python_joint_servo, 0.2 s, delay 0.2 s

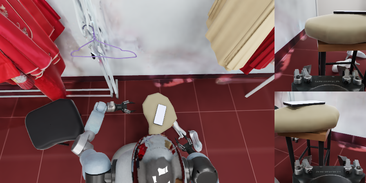R joints -112 70 43 91 16 31 -31, 200 -287 353, 83 40 -38, 44 -90 0, 66. L joints 35 -63 6 -52 -17 -21 65, 456 54 347, 11 -92 -37, -99 -11 -1, 66. Camera 52 47 1631, 39 -1 -92, -3 -100 0
right.servo_j([-1.963, 1.215, 0.750, 1.587, 0.287, 0.535, -0.545])
right.gripper.move(0.066)
left.servo_j([0.613, -1.093, 0.110, -0.899, -0.302, -0.367, 1.130])
left.gripper.move(0.066)

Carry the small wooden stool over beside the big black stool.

right.servo_j([-1.911, 1.234, 0.738, 1.530, 0.275, 0.552, -0.563])
left.servo_j([0.579, -1.146, 0.127, -0.815, -0.280, -0.395, 1.136])
